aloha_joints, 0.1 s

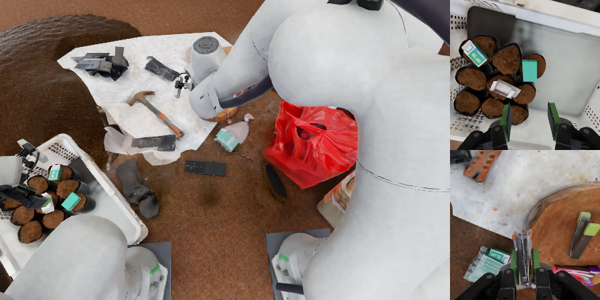R joints 11 45 11 -110 -25 158 -39, 575 13 123, 9 2 -100, 99 -14 9, 20. L joints 61 -6 -12 -166 -2 161 86, 224 500 243, 0 0 -100, -57 -82 0, 52. Camera 69 15 883, 38 -7 -92, -8 -100 5
[1.058, -0.104, -0.213, -2.906, -0.032, 2.801, 1.497, 0.59, 0.199, 0.783, 0.193, -1.920, -0.435, 2.754, -0.684, 0.23]

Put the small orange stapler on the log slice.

[1.058, -0.104, -0.213, -2.906, -0.032, 2.801, 1.497, 0.59, 0.246, 0.865, 0.132, -1.802, -0.409, 2.757, -0.596, 0.00]
